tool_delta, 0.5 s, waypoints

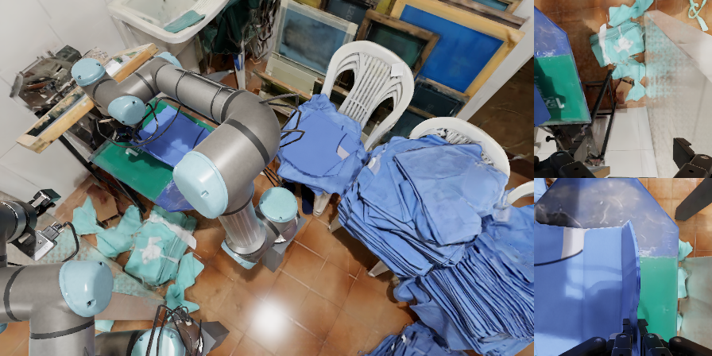R -445 875 558, -1 100 0, -50 0 -86, 9. L -523 650 205, -39 87 31, -62 1 -78, 88. Camera 1081, 0 91 42, 100 0 0

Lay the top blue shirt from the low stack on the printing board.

R500591633500500500491
